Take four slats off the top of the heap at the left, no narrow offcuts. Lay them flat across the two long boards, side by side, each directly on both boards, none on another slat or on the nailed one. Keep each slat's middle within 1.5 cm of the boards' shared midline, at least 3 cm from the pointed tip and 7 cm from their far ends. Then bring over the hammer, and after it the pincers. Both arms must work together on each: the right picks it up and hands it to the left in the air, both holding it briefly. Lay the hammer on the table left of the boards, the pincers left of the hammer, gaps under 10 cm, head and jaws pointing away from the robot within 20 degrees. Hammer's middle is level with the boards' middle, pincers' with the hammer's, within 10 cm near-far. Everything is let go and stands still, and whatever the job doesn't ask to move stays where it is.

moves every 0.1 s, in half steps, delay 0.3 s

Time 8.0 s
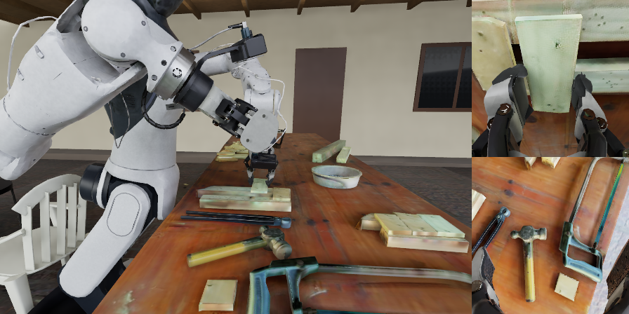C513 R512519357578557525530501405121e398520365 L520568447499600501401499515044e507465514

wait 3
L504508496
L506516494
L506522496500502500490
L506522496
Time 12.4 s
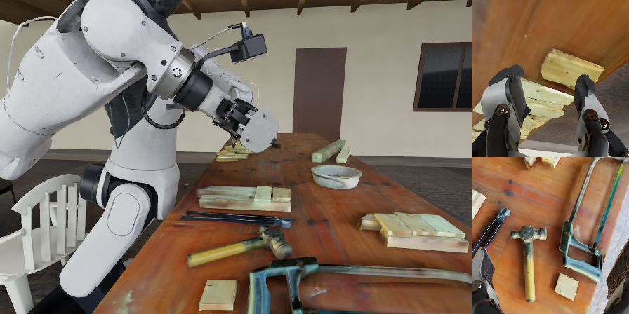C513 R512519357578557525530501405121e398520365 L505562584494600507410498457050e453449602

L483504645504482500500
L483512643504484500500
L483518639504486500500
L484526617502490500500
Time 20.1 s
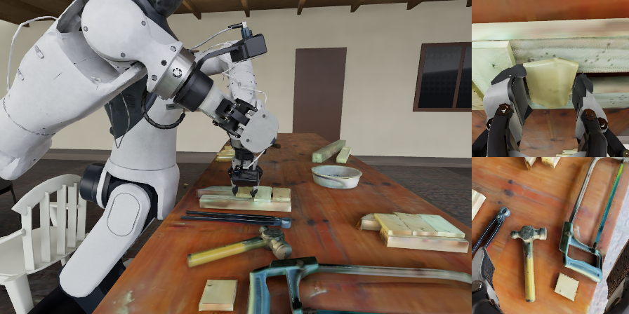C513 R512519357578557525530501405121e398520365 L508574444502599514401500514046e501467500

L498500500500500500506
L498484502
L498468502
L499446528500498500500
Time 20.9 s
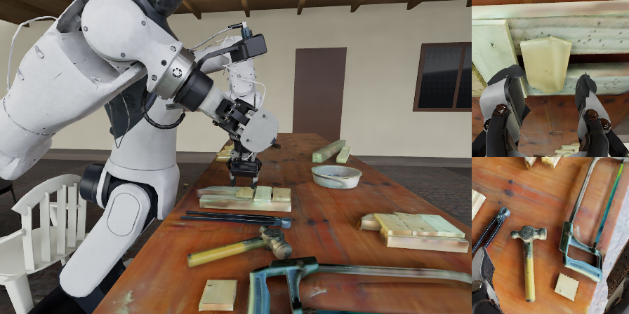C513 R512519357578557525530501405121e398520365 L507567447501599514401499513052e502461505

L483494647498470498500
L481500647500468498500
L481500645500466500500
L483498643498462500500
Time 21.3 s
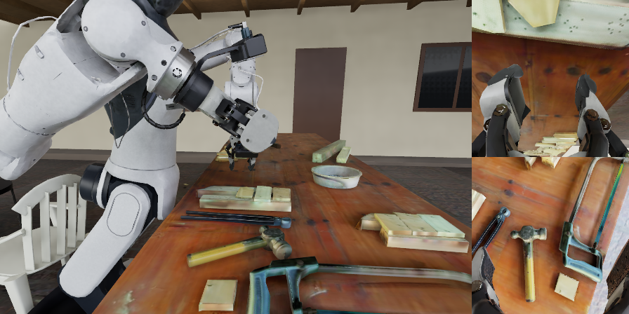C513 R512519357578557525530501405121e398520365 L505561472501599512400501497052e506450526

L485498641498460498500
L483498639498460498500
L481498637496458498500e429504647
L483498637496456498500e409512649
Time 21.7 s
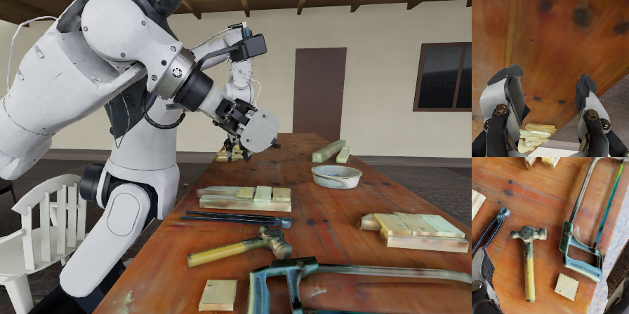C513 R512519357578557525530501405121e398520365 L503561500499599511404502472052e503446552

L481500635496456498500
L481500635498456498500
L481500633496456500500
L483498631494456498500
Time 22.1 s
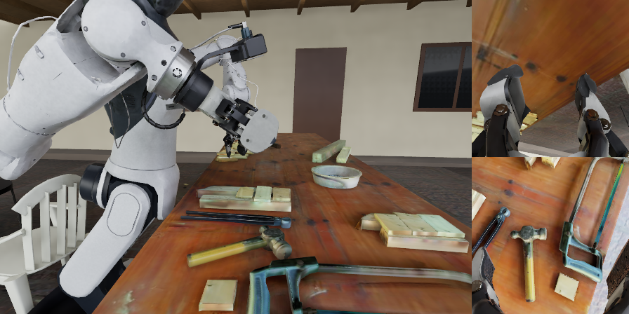C513 R512519357578557525530501405121e398520365 L500561528499600508416503446052e487446580

L486498627494454496500e360498551
L488500628494454494500e414422497
L489498658496450494500e437390472
L486494681500446496500e447402468
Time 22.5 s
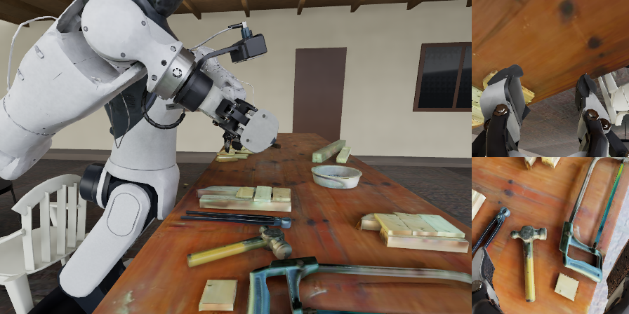C513 R512519357578557525530501405121e398520365 L496561554497600506434503425052e460450600

L486492679502450496500
L487498657502460498500
L485504649500466498500
L485514647500470498500
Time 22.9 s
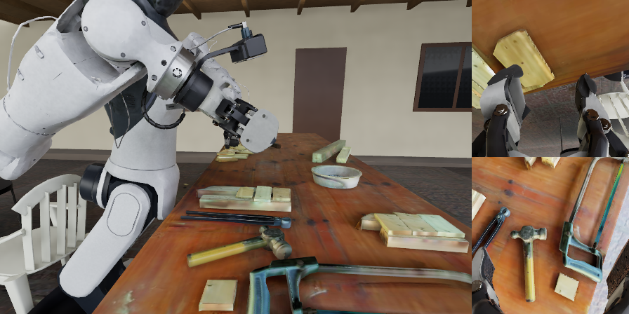C513 R512519357578557525530501405121e398520365 L494561581498600501461500408052e449437598

L485520649502470500500
L486532623500478500500
L488538602500484500500
L490536568500492500500
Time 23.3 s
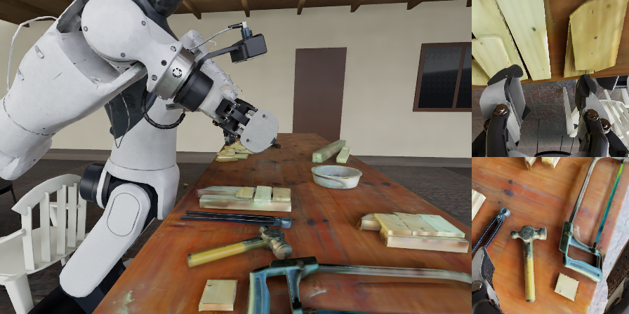C513 R512519357578557525530501405121e398520365 L492563610500600500483500401052e447436597

L494530546
L497518520
L498506506
hold
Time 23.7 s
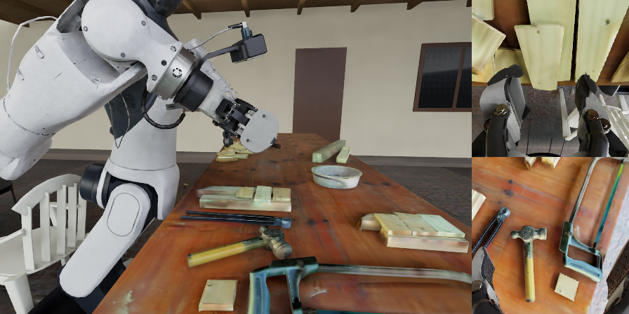C513 R512519357578557525530501405121e398520365 L490569628500600500492500400052e448444601

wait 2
L504504486
L507506472
L514508449
L520510433
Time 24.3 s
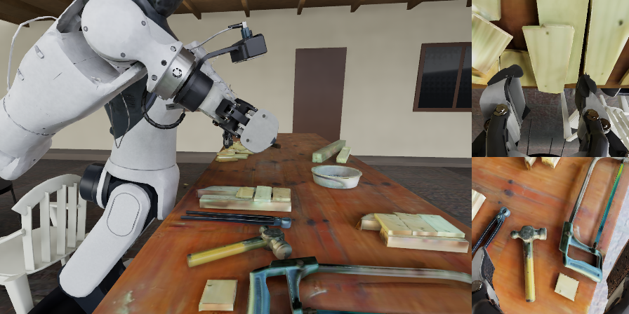C513 R512519357578557525530501405121e398520365 L490570630500600500492500400052e448446602

L522508431
L518508437
L512508456
L509506466
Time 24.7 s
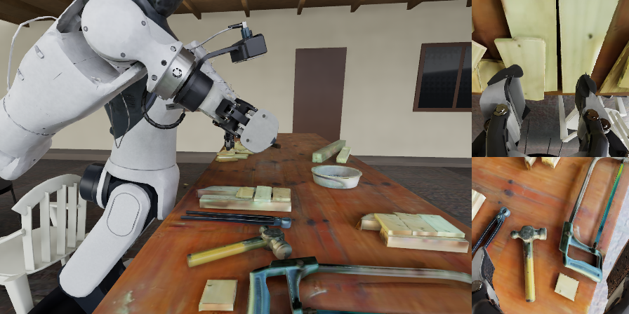C513 R512519357578557525530501405121e398520365 L492572621500600501492501400052e448446602

L505502484
L504500492
hold
hold
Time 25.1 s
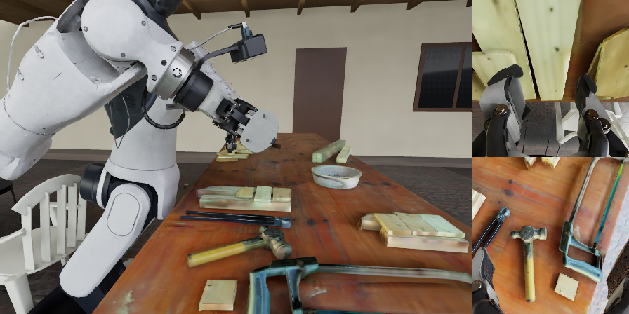C513 R512519357578557525530501405121e398520365 L494573613500600500492500400052e448446602

L496500510
L491500524
L480500553
L470500571
L467504575
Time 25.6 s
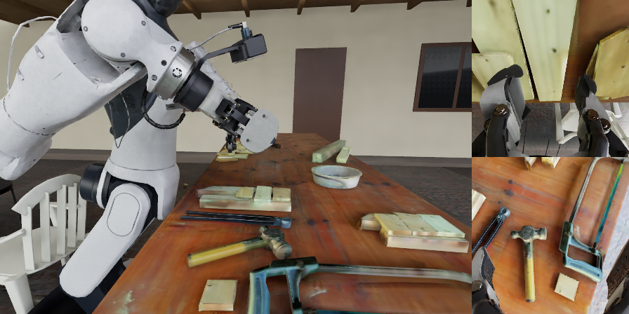C513 R512519357578557525530501405121e398520365 L494573613500600499492499400052e448447602

L470508569
L480518547
L485524529
L492524510
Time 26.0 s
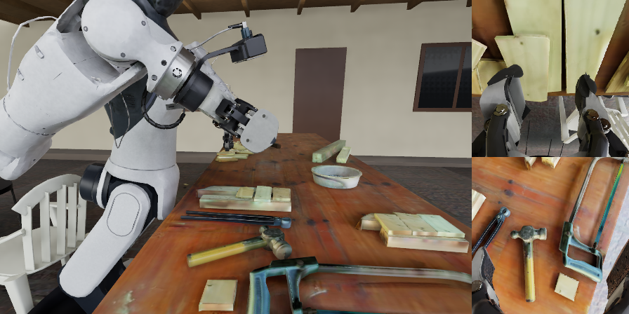C513 R512519357578557525530501405121e398520365 L490574625501600499492499400052e448447602

L496520504
L498514502
L500510502
L500506502
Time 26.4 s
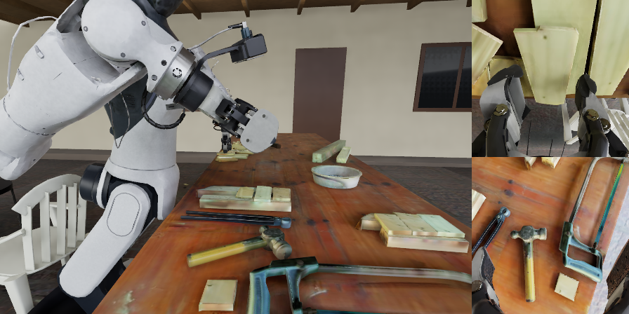C513 R512519357578557525530501405121e398520365 L487578630500600500492500400052e448451603

hold
hold
hold
L500500502500500500476
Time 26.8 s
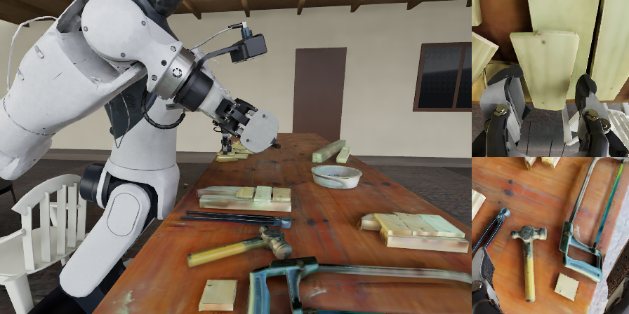C513 R512519357578557525530501405121e398520365 L487579630500600499492499400052e448452604

L500500502500500500476
L500500502500500500484
L500500500500500500484
L500500500500500500484
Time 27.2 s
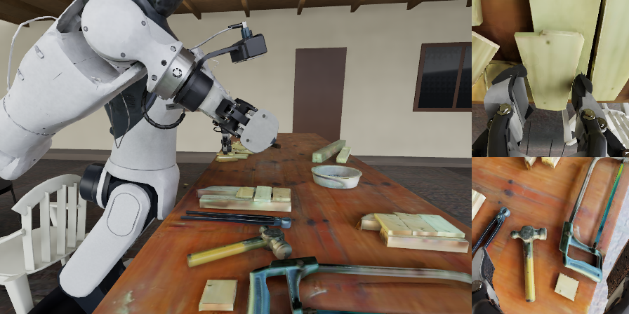C513 R512519357578557525530501405121e398520365 L487579630500600500492500400044e448452604

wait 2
L500490500
L500480500
L500454494
L502436486
L506426450500508500490
L509428412500516500490
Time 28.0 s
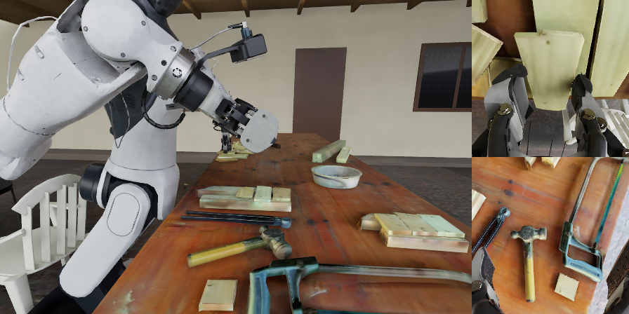C513 R512519357578557525530501405121e398520365 L487576630500600500492500400044e448449603

L514450375500524500490
L515472363500528500490
L515490355498532500490
L515496359498534500490
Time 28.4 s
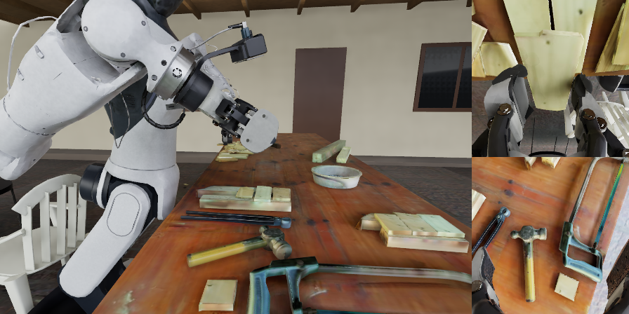C513 R512519357578557525530501405121e398520365 L489563618500600501485501401044e447437598

L515498359498536500490
L515500359498538500490
L513500359496540500490
L513500359496540500490
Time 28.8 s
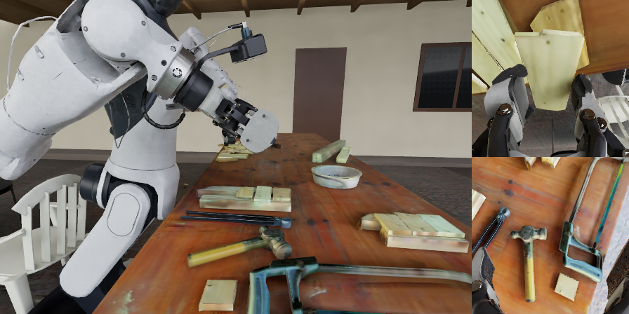C513 R512519357578557525530501405121e398520365 L492561591500600501464501407044e447433596

L511500362498542500490
L511498360496542500490
L509498360496542500490e582574499
L509500360494540500490e642480441
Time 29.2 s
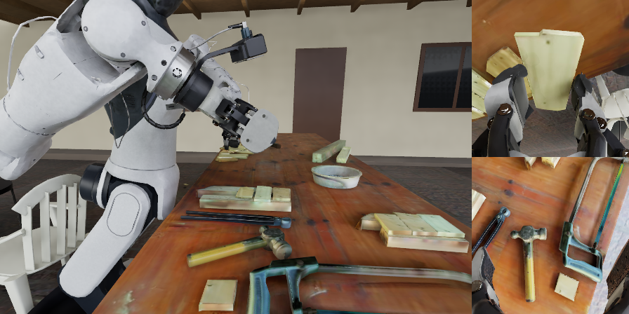C513 R512519357578557525530501405121e398520365 L495561565500600501439501421044e452441599

L501504350500550502490e685442398
L492508328498556504490e690460371
L484510330498554504490e657486366
L491506358500546502490
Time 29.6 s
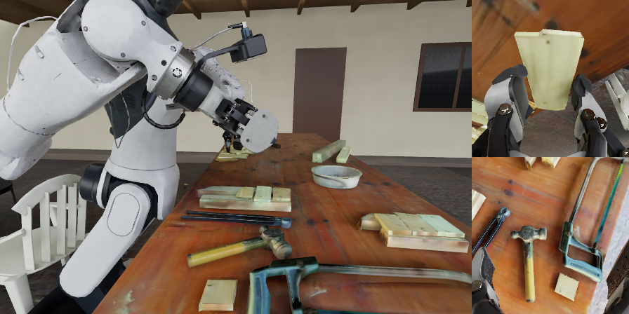C513 R512519357578557525530501405121e398520365 L499560543502600501422502437043e465452598

L493502364500542500490
L493502364500540500490
L491502362500536500490
L489500362500534500490
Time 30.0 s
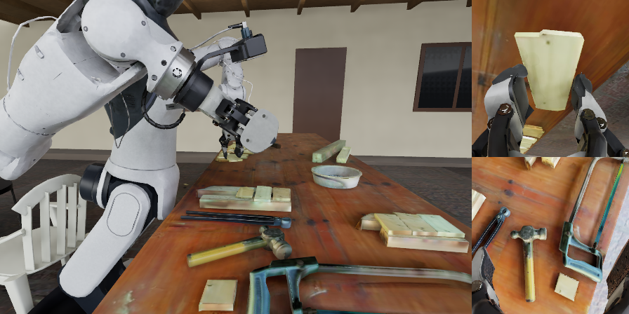C513 R512519357578557525530501405121e398520365 L497561511500600500405500468043e494448572

L487500360498532500490
L485502360498530500490
L485508360500524500490
L485512360500520500490
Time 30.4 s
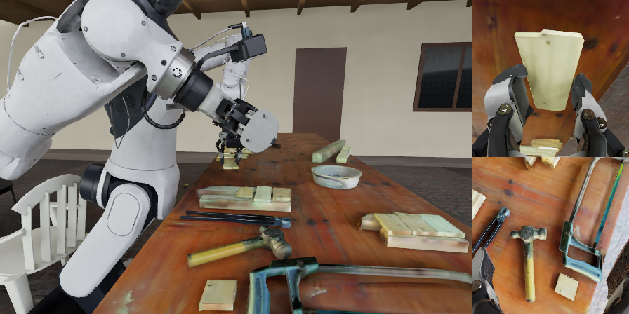C513 R512519357578557525530501405121e398520365 L495561484500600500400500493043e506450546

L488530392500512500490
L491544424
L499548466
L502544488e491512468
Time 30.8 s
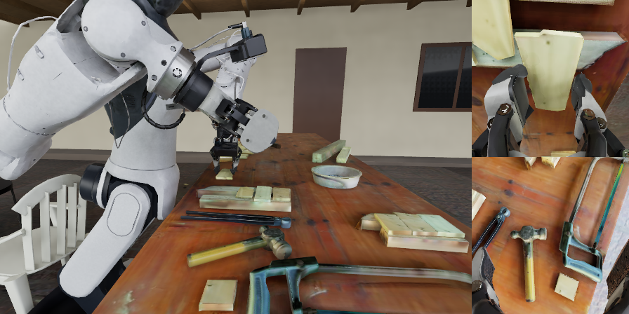C513 R512519357578557525530501405121e398520365 L492563457500600500400500509043e507456522

L508532502e493498478
L512520504
L512510502
L506508500
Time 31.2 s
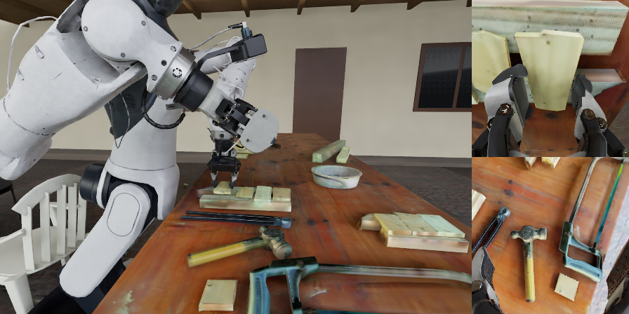C513 R512519357578557525530501405121e398520365 L492571450499600499400499510043e506462513

L502504500
L502502500e496492492
Le496490492
hold
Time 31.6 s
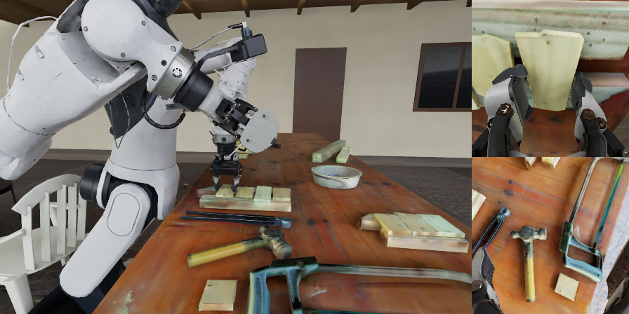C513 R512519357578557525530501405121e398520365 L493573450500600500400500510043e506462511

hold
hold
hold
L500500502500500500514
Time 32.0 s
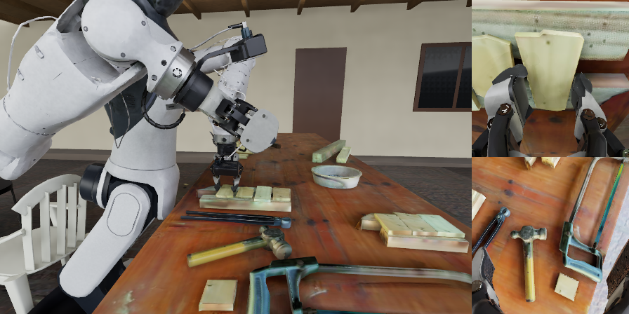C513 R512519357578557525530501405121e398520365 L493573450500600500400500510043e505461510

L498500502500500500506
L496486500
L498472500
L503450522500496500500
L504436546
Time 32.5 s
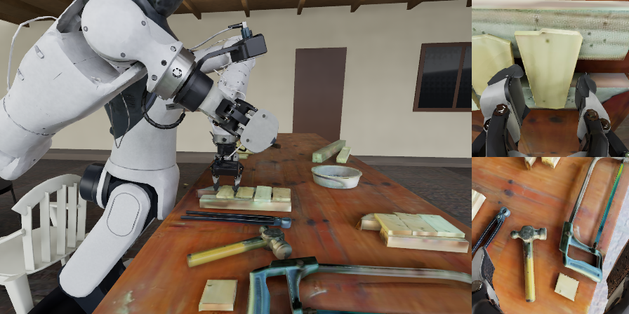C513 R512519357578557525530501405121e398520365 L493573450500600500400500510051e505460511

L509448588500484498500
L510466616498472498500
L509486634500464500500
L507496632500462502500
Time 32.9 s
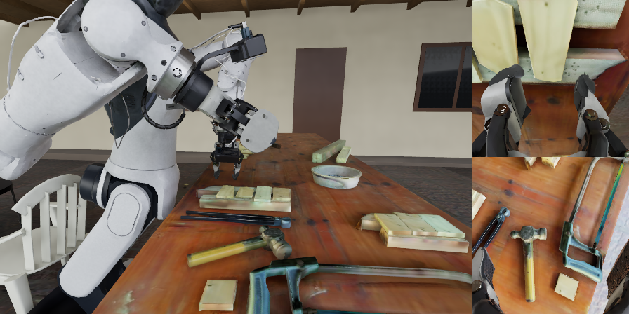C513 R512519357578557525530501405121e398520365 L494564457499600500400499506050e506453519

L507500630500458502500
L506500626502454500500
L504500624502452500500
L502500620500452502500
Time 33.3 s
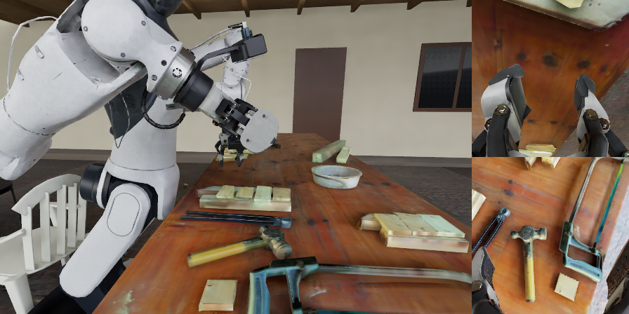C513 R512519357578557525530501405121e398520365 L496561482500600499402500481050e505447542

L500500620500450502500
L500498618500450500500
L498498616500450500500
L498500614500450500500
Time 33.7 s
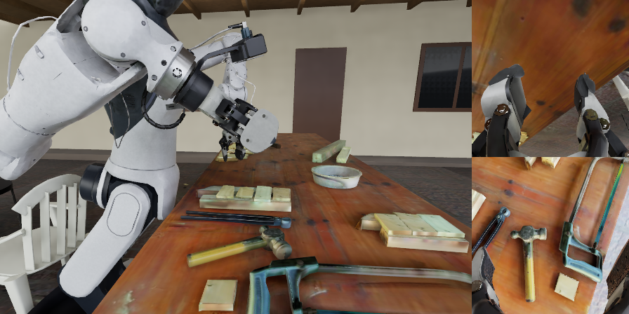C513 R512519357578557525530501405121e398520365 L498561506500600500414500449049e498446566

L494500616500450500500e380532612
L492500616500450500500e360552609
L488500612498450500500
L488498612498450498500
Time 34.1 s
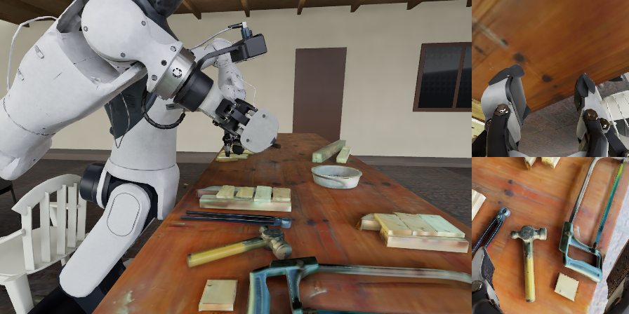C513 R512519357578557525530501405121e398520365 L498561530500600501436500423049e480448588

L488502608494452498500
L493500640500450496500e449374472
L490510670504446496500e453390470
L490518674506450498500e463428477
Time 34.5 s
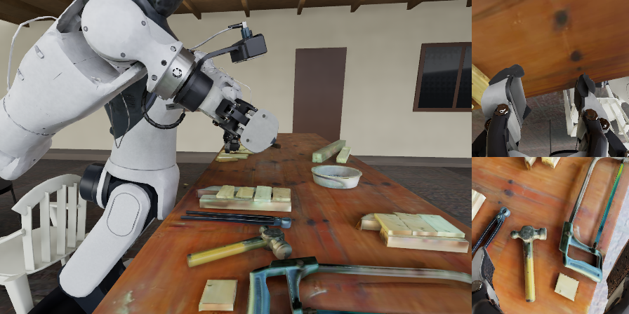C513 R512519357578557525530501405121e398520365 L495562550498600499462499408049e455455603

L489528634504468500500
L493536596502482500500
L494534562502490500500
L495530540
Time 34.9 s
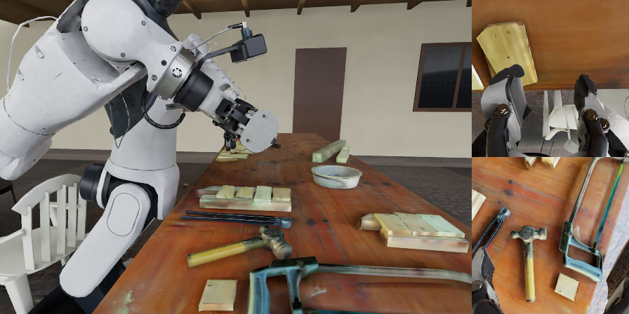C513 R512519357578557525530501405121e398520365 L493564578500600499491499400049e449439599

L497518516
L498508508
L498502500
hold
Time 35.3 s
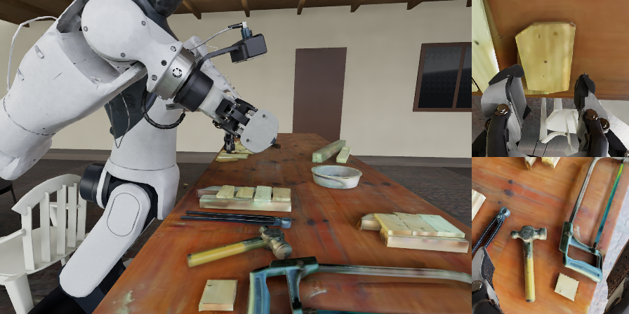C513 R512519357578557525530501405121e398520365 L493570590501600500497500400049e449441600

hold
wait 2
L494512500500502500517
L486524502500502502517
L486532500500500502512
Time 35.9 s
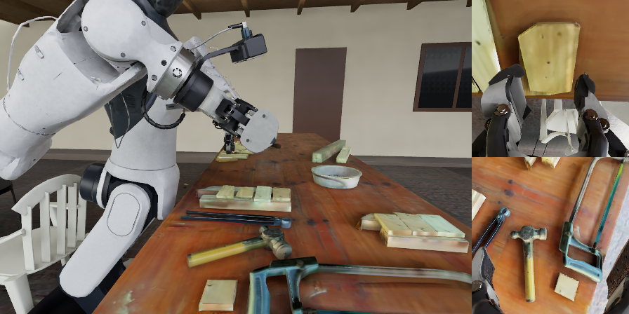C513 R512519357578557525530501405121e398520365 L492571590501600500498500400049e449442600

L492534502
L496528502
L498522502
L500514502
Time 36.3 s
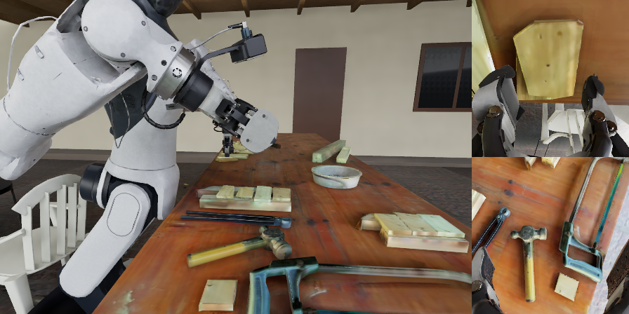C513 R512519357578557525530501405121e398520365 L491575590500600500496500400066e450445601

L502510500
L504504502
hold
hold
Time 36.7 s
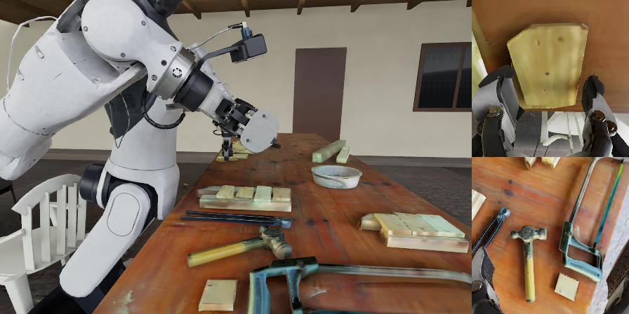C513 R512519357578557525530501405121e398520365 L490579590500600500496500400066e450448602

hold
hold
R500500500500500500460 L500502502500500500480
R500500500500500500460 L500502500500500500480
R500500500500500500460 L500500500500500500486
